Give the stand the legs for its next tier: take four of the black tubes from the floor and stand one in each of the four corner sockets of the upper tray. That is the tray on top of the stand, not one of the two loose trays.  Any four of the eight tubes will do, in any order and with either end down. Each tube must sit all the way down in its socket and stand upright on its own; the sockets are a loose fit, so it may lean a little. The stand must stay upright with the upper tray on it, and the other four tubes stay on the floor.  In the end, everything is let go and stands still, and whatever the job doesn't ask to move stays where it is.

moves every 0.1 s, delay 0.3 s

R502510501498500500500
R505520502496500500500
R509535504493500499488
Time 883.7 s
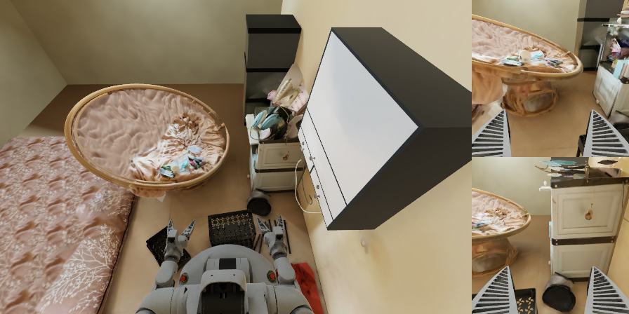C550 R543773369493537593600504505119e536754208 L424777366499540592600499501119e421751203

R511544505491499499488
R514557506488499499468
R516565507486499499474
R517569508485499499460
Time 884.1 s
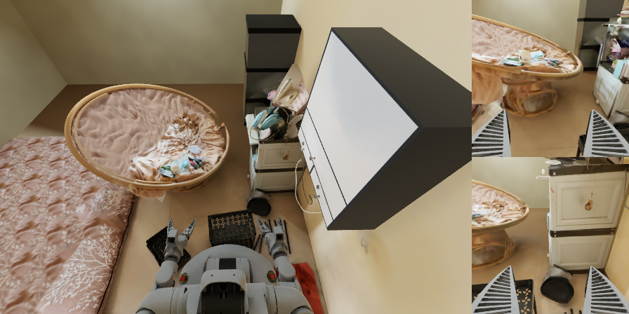C550 R546785369494545589600504505106e538758213 L424777366499540592600499501119e421751203

R518568508486499498475
R518567507486499498471
R519568506486499498485
R521568506486499499484
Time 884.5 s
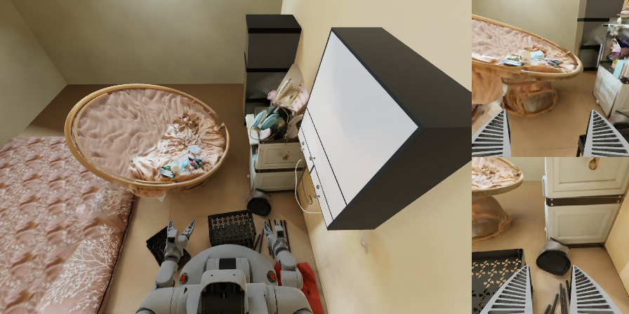C550 R552813372494562578600503506048e543767225 L424777366499540592600499501119e421751203

R521568505486499499494
R522567505486499498495
R520567504485499498500
R521567502483499498500
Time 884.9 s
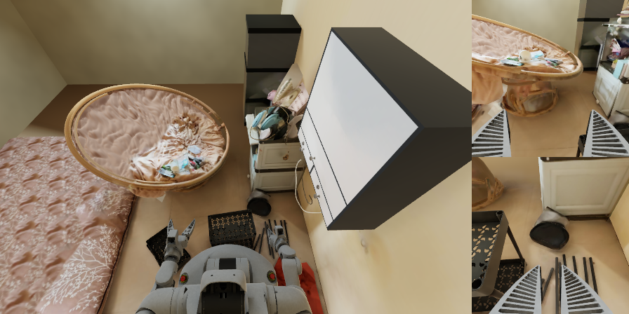C550 R559841373494577564600502507025e549772240 L424777366499540592600499501119e421751203

R523565502482499498500
R524564503484499498500
R524564503485499498500
R518556505489499498500
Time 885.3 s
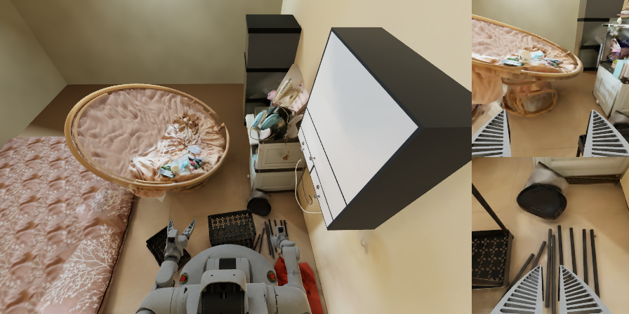C550 R567869372495590544600502508025e554775258 L424777366499540592600499501119e421751203

R513547508493499498500
R506537508
R503529507
R500519506
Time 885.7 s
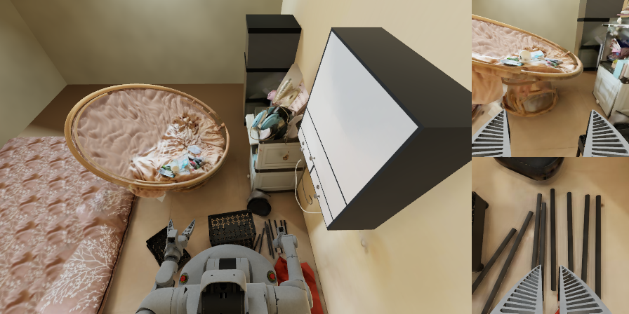C550 R574894371497596527600500509025e556775276 L424777366499540592600499501119e421751203

R499512504
R499505504
R499501503
R499499503
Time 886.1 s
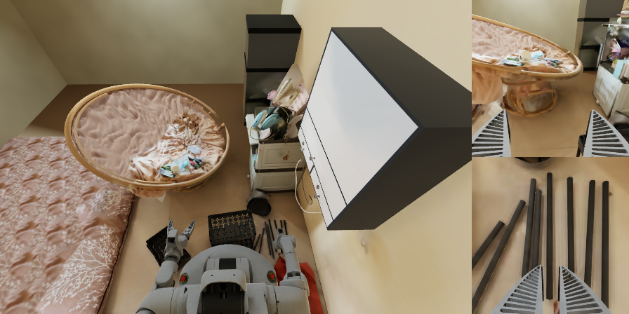C550 R575903372497596526600501509025e555773284 L424777366499540592600499501119e421751203

R499499503
R499499503
R499499503
R500500502
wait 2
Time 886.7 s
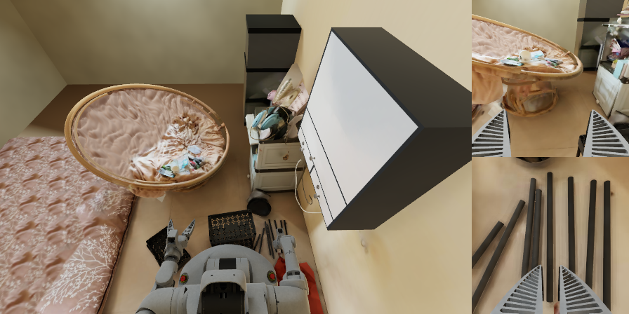C550 R574903372497596527600501509025e554773285 L424777366499540592600499501119e421751203

hold
R500504500
R499509500
R499513500499500500500
R499515500
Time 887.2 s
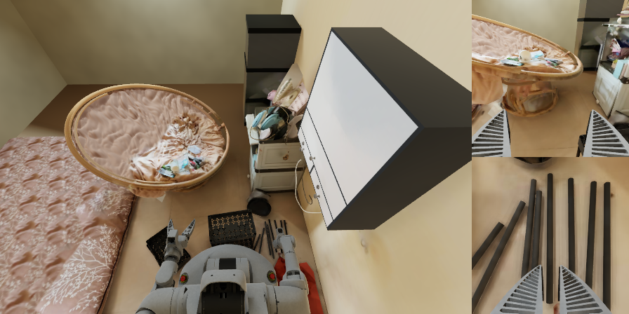C550 R574904372497596527600500509025e554773286 L424777366499540592600499501119e421751203

R500512502
R500509502
R500505502
R500504501
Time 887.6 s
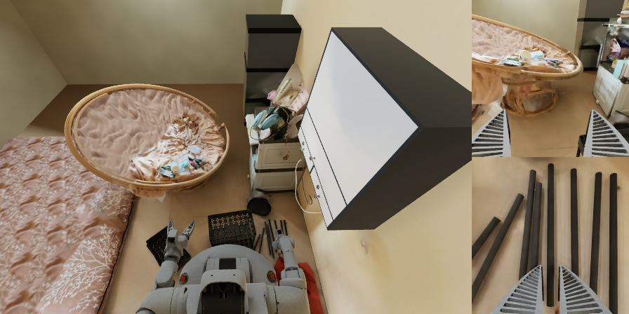C550 R574910372497597526600500509025e553772291 L424777366499540592600499501119e421751203

R500501501500500500476
R500499500500500500476
R500499500500500500490
R501501497500500500490
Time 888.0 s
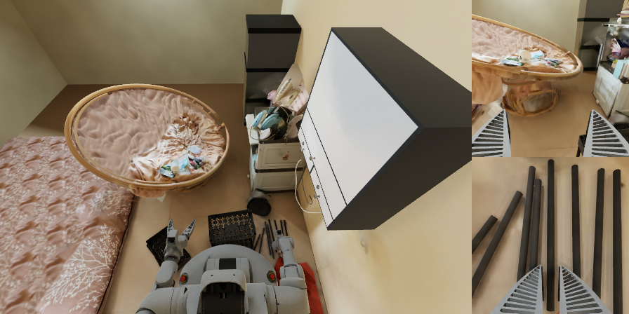C550 R574911372497597526600500509011e552771293 L424777366499540592600499501119e421751203

R501502495499500500490
R501501495
R501501496
R501501497
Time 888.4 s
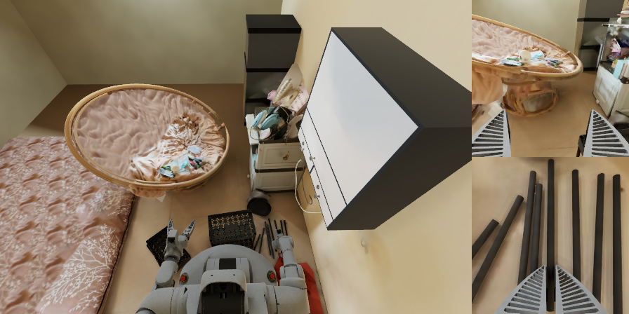C550 R574911373497596527600500510011e552771293 L424777366499540592600499501119e421751203

R501501497
R500501498
hold
hold
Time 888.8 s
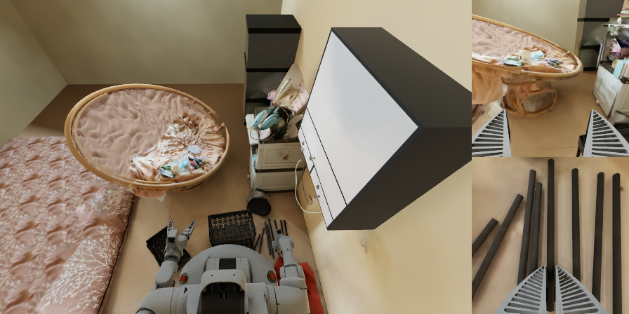C550 R574911373497596527600500510011e552771293 L424777366499540592600499501119e421751203

R499494500
R499487500
R499473504502498500490
R498463507504497500490
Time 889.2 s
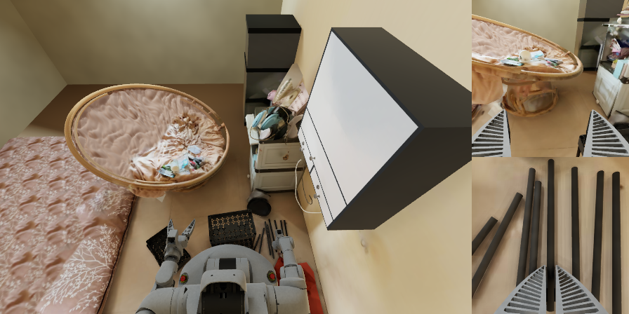C550 R574910373497597526600500510011e553772291 L424777366499540592600499501119e421751203

R493451518508491498490
R488444526510487497490
R484444534513482494490
R482448537515480493490
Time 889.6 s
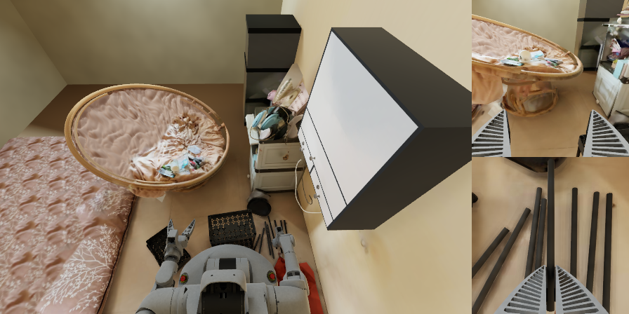C550 R571893379496594533598498519011e557774280 L424777366499540592600499501119e421751203

R478450541517478492490
R477449543518477491490
R474449542518477490490
R473449540518477490490
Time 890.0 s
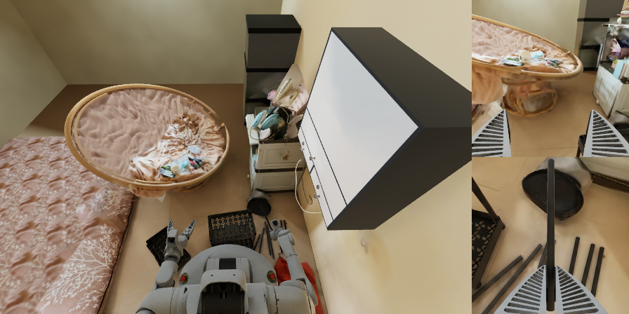C550 R564875391493587548590484540011e564774272 L424777366499540592600499501119e421751203

R469448537518476489490
R468447535518475488490
R465446531518475488490
R464443531519475487490
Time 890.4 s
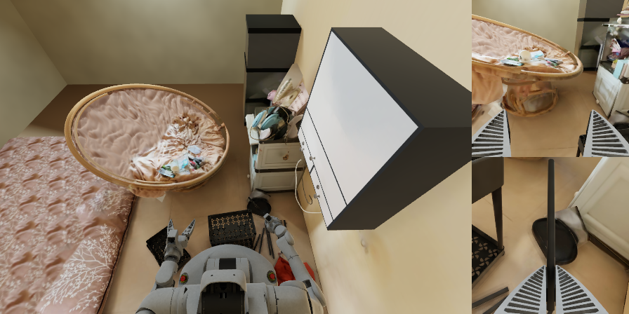C550 R553856406487575565569460560011e572771269 L424777366499540592600499501119e421751203

R461444526519474486490
R459444524519474486490
R456447519520474486490
R454448516521474485490
